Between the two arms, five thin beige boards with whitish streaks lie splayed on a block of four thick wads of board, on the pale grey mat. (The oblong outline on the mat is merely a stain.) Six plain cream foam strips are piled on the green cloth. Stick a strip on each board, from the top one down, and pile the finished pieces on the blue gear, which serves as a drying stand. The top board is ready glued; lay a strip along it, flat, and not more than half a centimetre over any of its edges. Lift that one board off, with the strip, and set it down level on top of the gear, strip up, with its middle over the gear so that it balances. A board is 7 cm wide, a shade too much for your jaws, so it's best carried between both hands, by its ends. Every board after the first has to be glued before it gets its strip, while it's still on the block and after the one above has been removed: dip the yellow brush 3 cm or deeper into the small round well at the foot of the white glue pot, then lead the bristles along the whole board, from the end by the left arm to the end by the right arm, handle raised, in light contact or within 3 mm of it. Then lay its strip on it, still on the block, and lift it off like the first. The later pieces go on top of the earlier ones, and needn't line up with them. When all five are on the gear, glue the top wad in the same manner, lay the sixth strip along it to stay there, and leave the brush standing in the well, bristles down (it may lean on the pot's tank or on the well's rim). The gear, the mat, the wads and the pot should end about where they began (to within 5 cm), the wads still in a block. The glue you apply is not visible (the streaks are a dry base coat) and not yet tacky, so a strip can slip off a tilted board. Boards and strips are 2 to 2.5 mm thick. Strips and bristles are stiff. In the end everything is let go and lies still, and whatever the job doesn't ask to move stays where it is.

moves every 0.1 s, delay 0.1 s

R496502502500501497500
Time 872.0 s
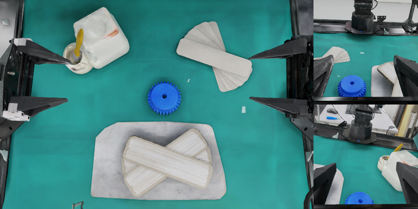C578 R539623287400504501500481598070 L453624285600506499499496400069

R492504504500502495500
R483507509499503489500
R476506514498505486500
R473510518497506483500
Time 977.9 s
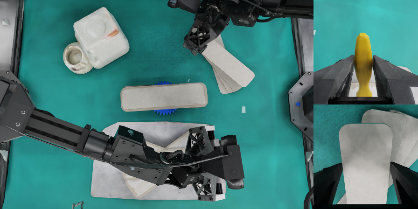C578 R529690334501600499567500574055 L541661250575566509511502401020

L533491504499500495500
L529486503499500495500
L525480503500500496500
L511471504499499496500
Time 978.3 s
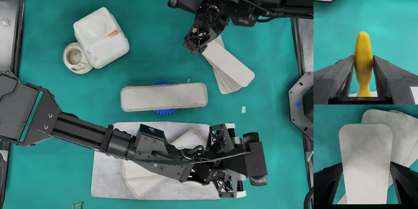C578 R529690334501600499567500574055 L552660251577563509510501401020

L499466506499498497500
L484471513499497497500
L473470520499495495500
L470472523499495494500
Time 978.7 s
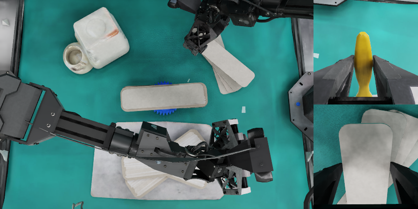C578 R529690334501600499567500574055 L548658255577563512515501401020

L467476523500496495500
L464479522501496495500
L462480523501496495500
L472482516501498496500
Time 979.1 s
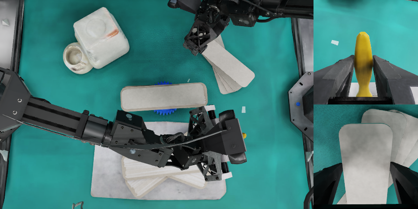C578 R529690334501600499567500574055 L537655263578560517521501402020

L472483517501497497500
L467485518500496497500
L462484521500495496500
L471485516500497497500
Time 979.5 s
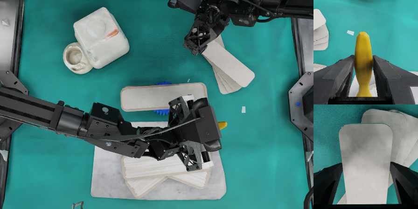C578 R529690334501600499567500574055 L526654269578559522526501403020

L470487516501497497500
L465488517501497497500
L461488520501496497500
L471489515501497498500
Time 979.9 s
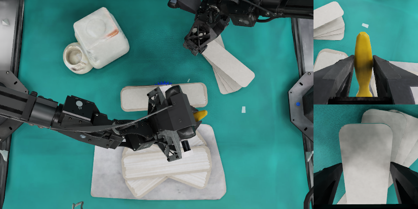C578 R529690334501600499567500574055 L516651274578557525530501405020

R499497497 L470491516501497498500
R499495494500498500500 L465493518501496498500
R500493491 L460492520501495498500
R499495492 L470493516501496499500
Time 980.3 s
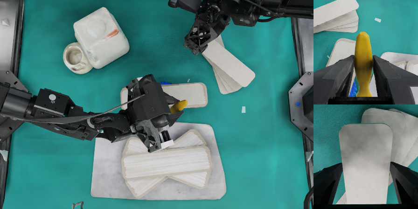C578 R530688333501600499567500574055 L505649279578555529534500406020

R496491483500495499500 L470495516501496499500
R496486474500492499500 L465496519501495499500
R494481467500490500500 L460495521501495498500
R495486474500492500500 L470497517501496499500
